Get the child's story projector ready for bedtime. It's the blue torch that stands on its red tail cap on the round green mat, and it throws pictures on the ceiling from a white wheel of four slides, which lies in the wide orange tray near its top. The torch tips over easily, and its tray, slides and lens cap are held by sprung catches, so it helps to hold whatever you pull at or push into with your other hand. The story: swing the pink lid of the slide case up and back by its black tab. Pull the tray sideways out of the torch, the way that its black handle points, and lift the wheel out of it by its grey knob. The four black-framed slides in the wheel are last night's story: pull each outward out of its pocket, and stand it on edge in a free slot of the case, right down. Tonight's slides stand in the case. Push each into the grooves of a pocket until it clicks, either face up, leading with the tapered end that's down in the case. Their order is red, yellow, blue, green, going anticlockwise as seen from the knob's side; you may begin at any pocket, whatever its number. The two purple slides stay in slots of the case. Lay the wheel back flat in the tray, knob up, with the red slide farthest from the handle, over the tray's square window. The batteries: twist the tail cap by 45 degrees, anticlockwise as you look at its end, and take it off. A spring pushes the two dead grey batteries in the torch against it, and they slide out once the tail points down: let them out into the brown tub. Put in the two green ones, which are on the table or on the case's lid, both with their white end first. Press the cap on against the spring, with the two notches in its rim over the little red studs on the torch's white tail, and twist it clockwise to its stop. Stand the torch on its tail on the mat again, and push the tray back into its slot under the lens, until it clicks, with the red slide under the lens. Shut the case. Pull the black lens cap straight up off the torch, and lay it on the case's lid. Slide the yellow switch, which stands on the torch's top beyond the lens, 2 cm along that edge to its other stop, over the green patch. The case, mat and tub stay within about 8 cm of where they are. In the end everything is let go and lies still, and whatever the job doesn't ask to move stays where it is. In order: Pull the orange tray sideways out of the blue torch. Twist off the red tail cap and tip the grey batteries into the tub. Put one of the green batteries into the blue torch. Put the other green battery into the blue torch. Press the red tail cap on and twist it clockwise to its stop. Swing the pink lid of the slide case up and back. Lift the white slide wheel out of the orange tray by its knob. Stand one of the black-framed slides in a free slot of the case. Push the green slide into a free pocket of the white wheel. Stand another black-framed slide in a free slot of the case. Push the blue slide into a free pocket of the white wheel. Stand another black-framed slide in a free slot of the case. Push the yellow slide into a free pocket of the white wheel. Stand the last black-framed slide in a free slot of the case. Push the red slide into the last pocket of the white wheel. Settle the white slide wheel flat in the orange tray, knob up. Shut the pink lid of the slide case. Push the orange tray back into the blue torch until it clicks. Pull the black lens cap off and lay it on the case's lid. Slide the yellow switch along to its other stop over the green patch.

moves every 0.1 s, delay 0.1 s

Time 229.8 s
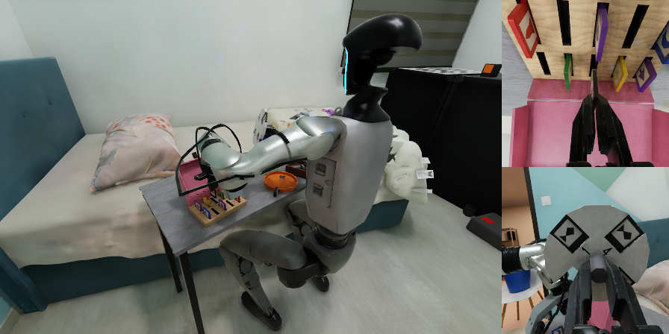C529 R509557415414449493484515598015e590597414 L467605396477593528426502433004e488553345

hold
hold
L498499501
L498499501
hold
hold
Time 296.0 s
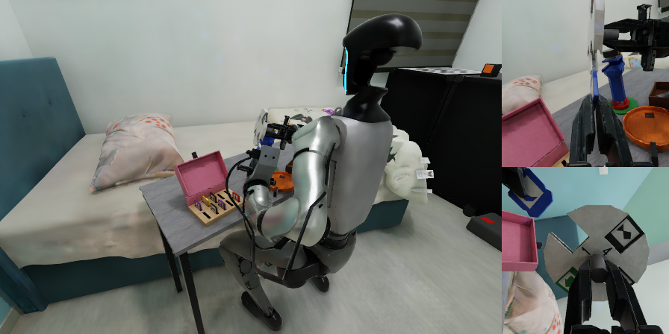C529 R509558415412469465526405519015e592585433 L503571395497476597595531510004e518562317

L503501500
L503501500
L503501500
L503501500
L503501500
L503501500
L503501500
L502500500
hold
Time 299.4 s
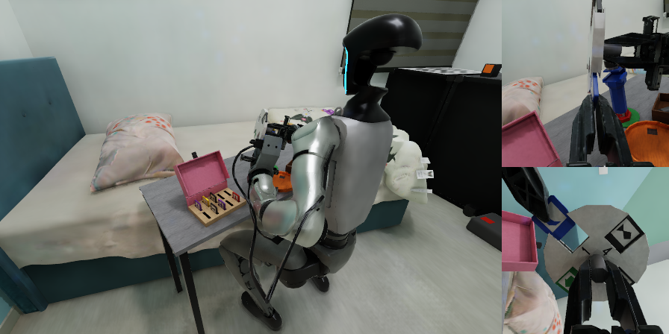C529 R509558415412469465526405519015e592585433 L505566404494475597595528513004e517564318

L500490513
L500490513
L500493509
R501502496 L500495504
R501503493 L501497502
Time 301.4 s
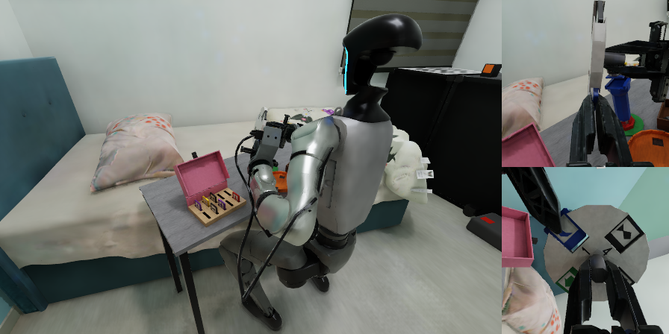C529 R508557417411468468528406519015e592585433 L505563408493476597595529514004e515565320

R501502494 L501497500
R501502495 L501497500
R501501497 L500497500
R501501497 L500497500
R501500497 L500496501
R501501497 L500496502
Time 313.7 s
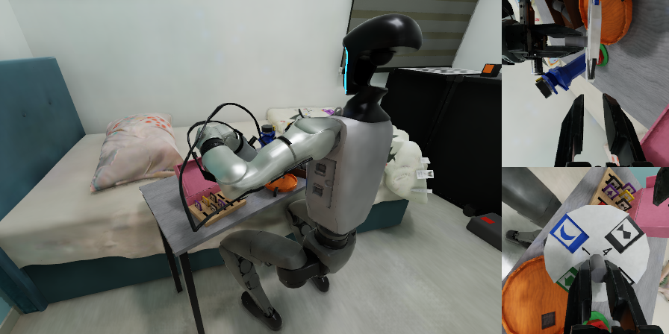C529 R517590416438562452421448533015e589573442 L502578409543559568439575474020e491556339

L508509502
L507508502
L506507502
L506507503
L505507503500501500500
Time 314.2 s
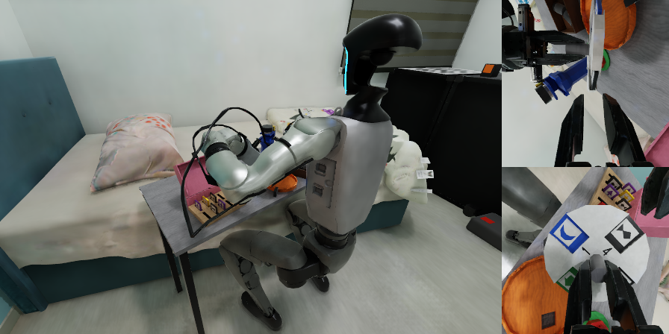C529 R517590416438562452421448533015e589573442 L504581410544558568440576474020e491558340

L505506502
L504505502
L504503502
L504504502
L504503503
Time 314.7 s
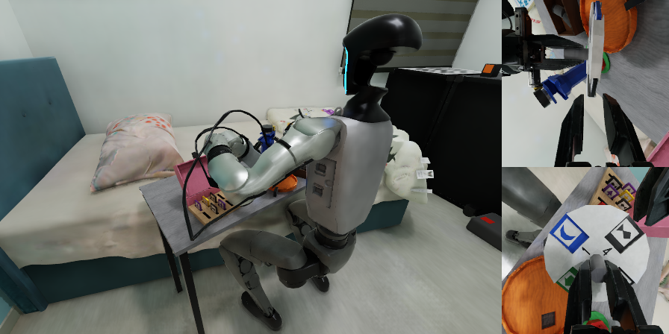C529 R517590416438562452421448533015e589573442 L505582411544558568440576474020e492560340

L503504503
L503503503
L503503502
L503503502
L503503503
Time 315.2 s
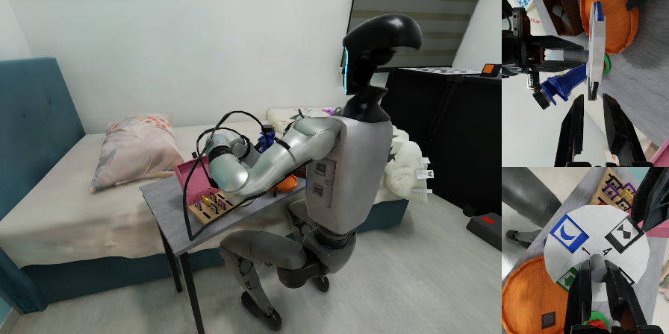C529 R517590416438562452421448533015e589573442 L506583411544558568440576474020e492560341

L503503503
L503503503
L503503502
L503503502
L503503502
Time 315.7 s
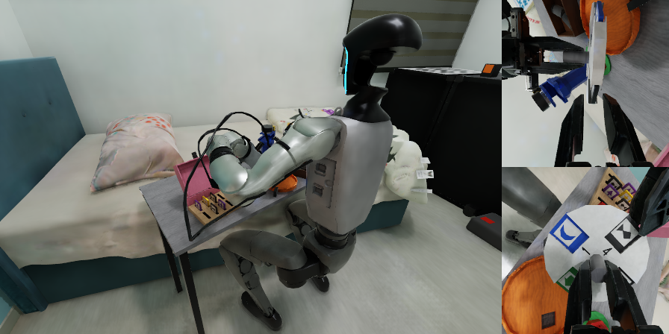C529 R517590416438562452421448533015e589573442 L507584412544558568440576474020e492561342

L503503503
L503502502
L503502501
L502502501
L502502501
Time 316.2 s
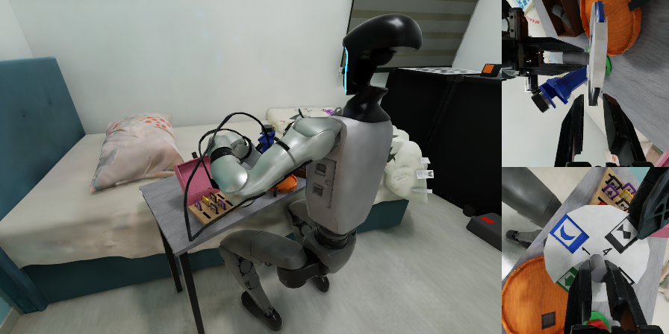C529 R517590416438562452421448533015e589573442 L507584413544558568440576474020e492562342

L502501500
L502501500
L502501500
L502501500
L502501500
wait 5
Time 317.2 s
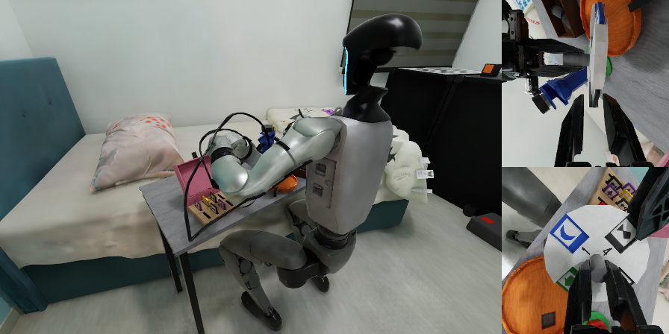C529 R517590416438562452421448533015e589573442 L507585413544558568440576475020e492562342

hold
hold
L501501501
hold
L501501500501501500500
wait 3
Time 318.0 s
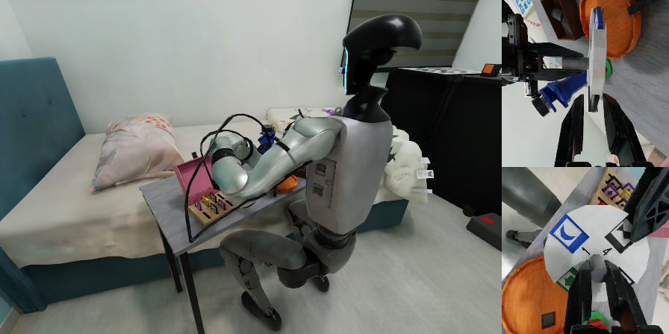C529 R517590416438562452421448533015e589573442 L508585413545558568439576476020e492563342

hold
hold
hold
hold
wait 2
L500500500500499500480
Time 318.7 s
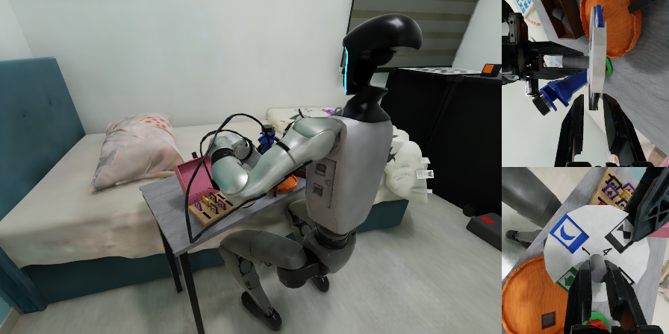C529 R517590416438562452421448533015e589573442 L508585413545558568439576476020e492563342

L500500500500500500480
L500500501500500500493
hold
hold
hold
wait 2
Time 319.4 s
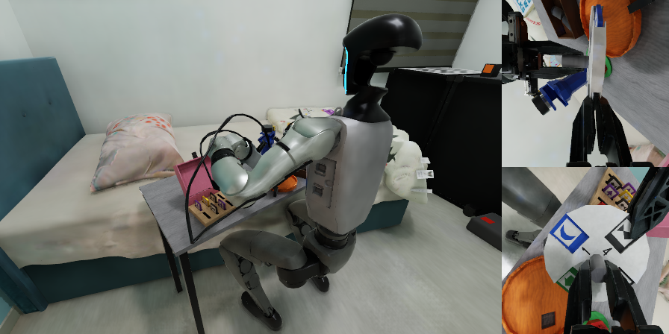C529 R517590416438562452421448533015e589573442 L508585413545558568439576476004e492562342

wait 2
L498498498
L496495497
L494493496
L492491495
L494493497
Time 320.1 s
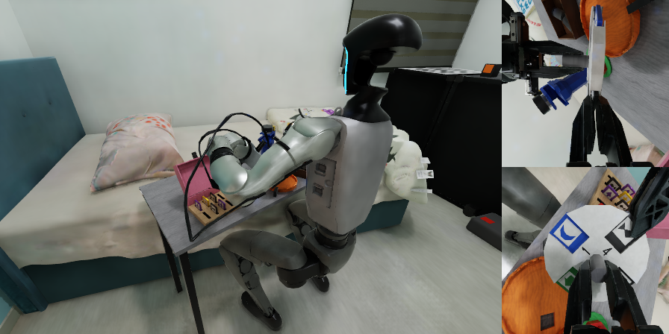C529 R517590416438562451422447533015e589573442 L507584412546558568440576476004e492561342

R501501502 L496496498
L498498499
L498498500
L499498500
L499498500
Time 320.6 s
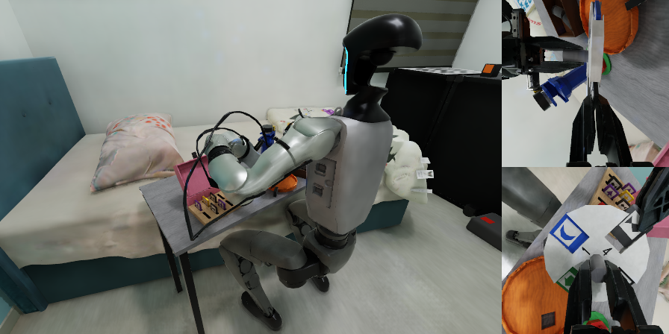C529 R517590416439562451421448533015e589573442 L506583412545558568439576476004e492561342

L499498499
L499498499
L499498499
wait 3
L496496497
L492492495
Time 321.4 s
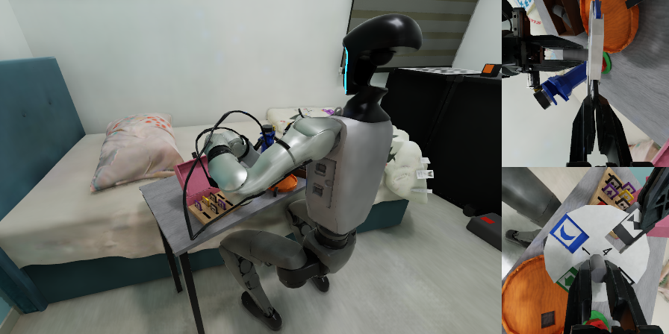C529 R517590417438562452421448533015e589573442 L505583411545558568439576476004e491560341

L489489493
L493493495
L492493495
L491492495500499500498
L488491493
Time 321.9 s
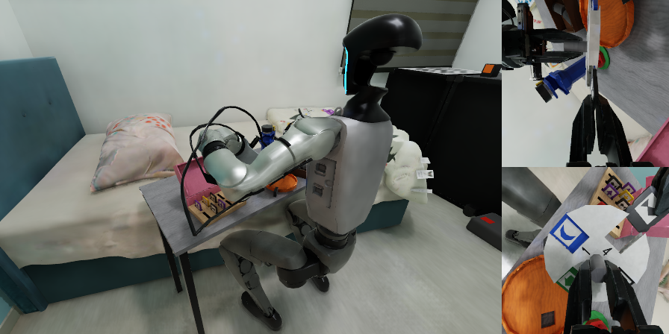C529 R517590417438562452421448533015e589573442 L501579409544559568439575475004e491556340

L487496492498498502498
L487502491496498504498
L487505490495497506498
L486507490495497506498e500488494
L486507491495497506498e500488494
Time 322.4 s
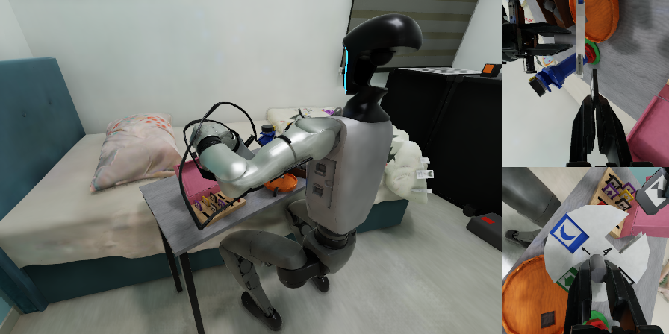C529 R517590417438562452421448533015e589573442 L497579405539564566436570470004e490553338

L486507492495497507498
L487509491495497506498
L485509490494497507498
L485508490494497507498
L484508489494497508498
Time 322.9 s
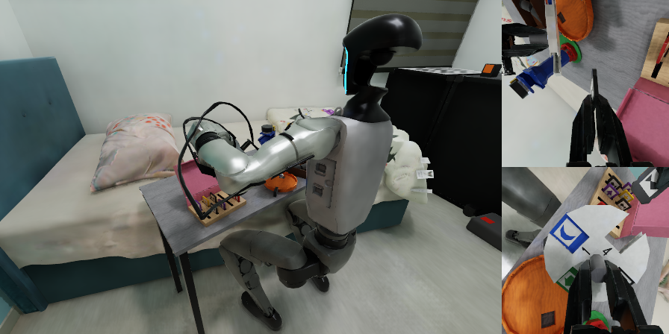C529 R517590417438562452421448533015e589573442 L492582401532572562430562463004e491549336

L484509489494496507498
L483509489494496508498e501488495
L483509489494496508498e501487495
L484509490494497508498
L487509491495498506498
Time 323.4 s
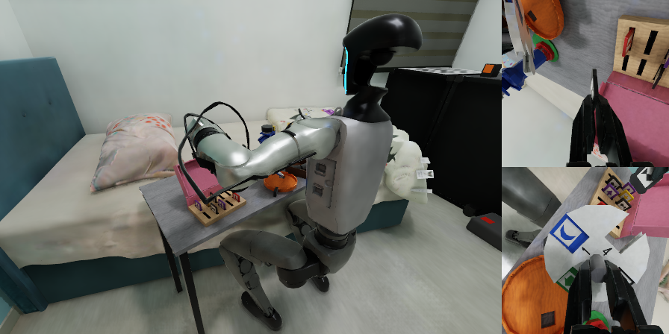C529 R517590417438562452421448533015e589573442 L485585396521580557427551455004e491546335

L486509490494497507498
L485509488493497507498
L483508489494496508498
L483508489494496508498
L483508489494496508498e501491497
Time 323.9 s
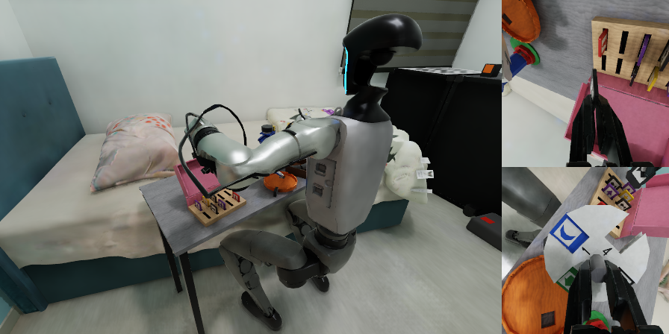C529 R517590417438562452421448533015e589573442 L481589392512586550425541448004e492544334

L483508489494497508498e501490498
L484508489494497508498
L485510489494497507498
L485509488494497508498
L484509488493497508498
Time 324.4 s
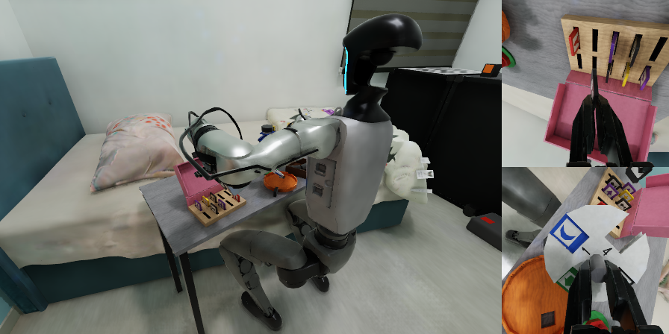C529 R517590417438562452421448533015e589573442 L475591387501590544424529442004e492542333

L484508488493497508498
L483507489494497508498
L483509487493497508498
L483509487493497508498
L484509487493497507498
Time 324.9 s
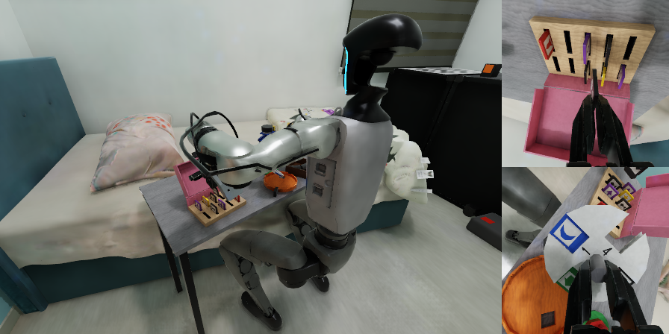C529 R517590417438562452421448533015e589573442 L470594383492593535423517438004e492542333

L487506491496497506498
L489507492496497505498
L490508493497497505498
L490509493497498505498
L491509493497498504498
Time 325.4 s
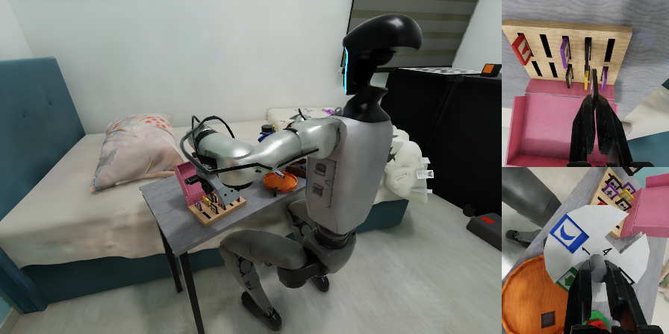C529 R517590417438562452421448533015e589573442 L466597380485594531424509435004e492543333

L491508493496498504498
L492508493496498504498
L492507495497499504498
L494507496498499502498
L496507497
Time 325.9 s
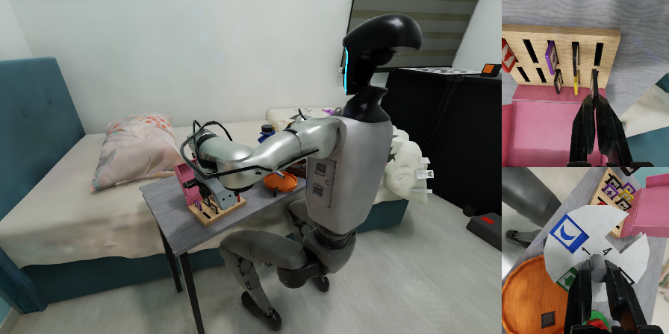C529 R517590417438562452421448533015e589573442 L464600379481594527425504435004e492545333

L497507498
L497507498
L496506498
L496505498
L496505498
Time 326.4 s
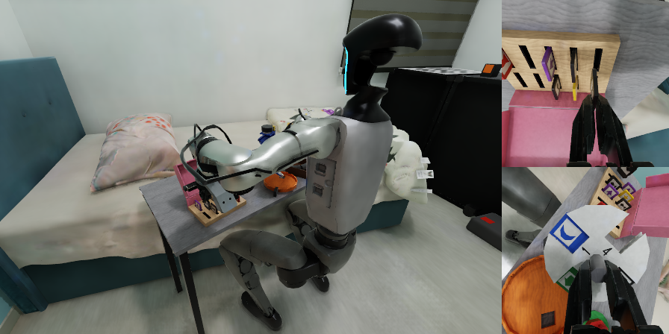C529 R517590417438562452421448533015e589573442 L464602379481594527425504434004e492546333

L497504499
L497504499
L497504499
L496504498
L496504498
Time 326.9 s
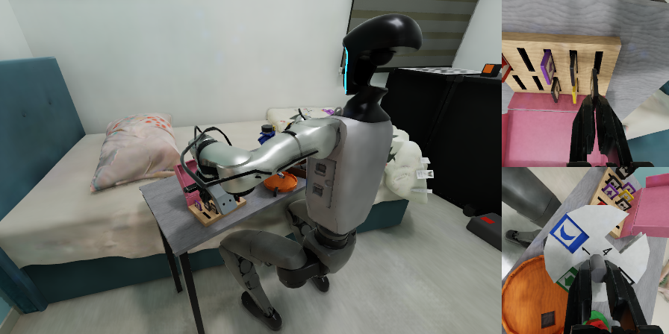C529 R517590417438562452421448533015e589573442 L464603379481594527425504434004e492547333

L497504498
L497504499
L497504499
L497505498
L497505498
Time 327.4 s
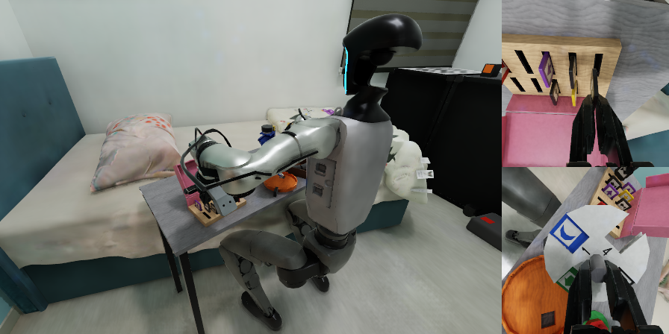C529 R517590417438562452421448533015e589573442 L464604379481594527425504434004e492547333

L497504498
L497503498
L497502498
L498502498
L498502498
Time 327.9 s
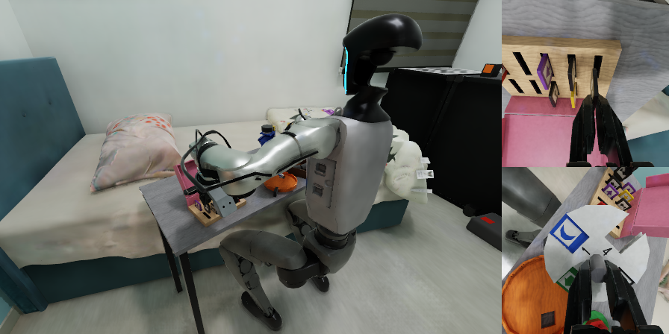C529 R517590417438562452421448533015e589573442 L464605379481594527425504434004e492548333

L498502498
L497502498
L497502498
L498501498
L498501499
hold
L498501499
hold
hold
L498500499
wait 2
L499501499
L499502499
L499503499500500502498
L499503498
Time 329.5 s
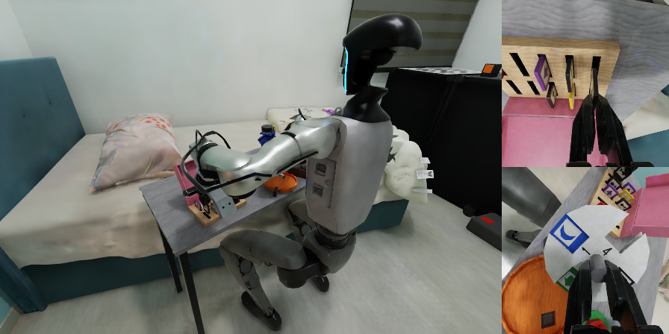C529 R517590417438562452421448533015e589573442 L464605378480594527425503434004e493548333

L499502499
hold
hold
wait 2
L499501501
L500503501
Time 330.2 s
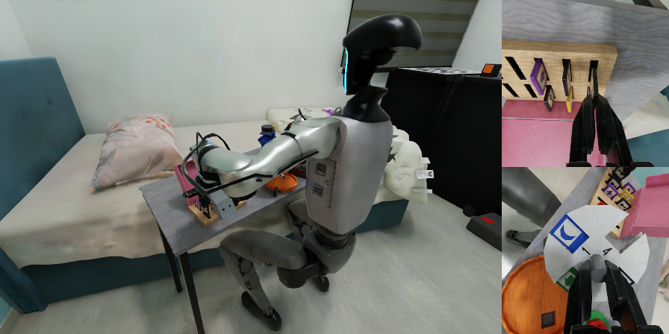C529 R517590417438562452421448533015e589573442 L464606378479594526425502433004e493549333

L500504501
L500505500
L500505500
L500505499
L500505499
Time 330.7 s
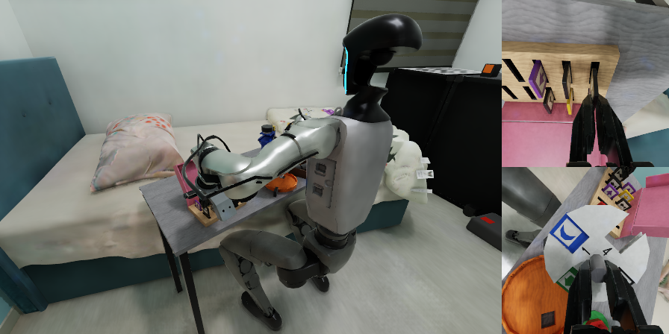C529 R517590417438562452421448533015e589573442 L463608378479594527425502434004e493550333

L500505499
L501505498
L501504499
L500504499
L501505498
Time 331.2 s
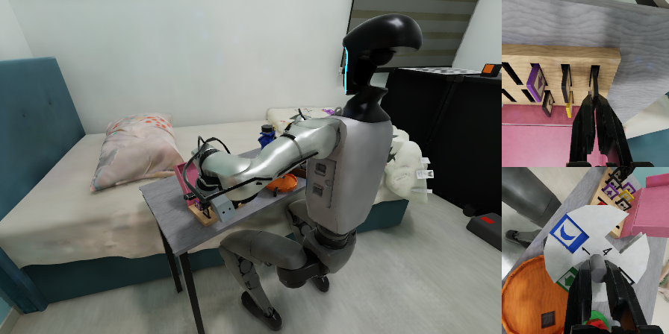C529 R517590417438562452421448533015e589573442 L463609378478594527425502434004e493551333

L501505499
L501505499
L501505499
L501506500
L501506500
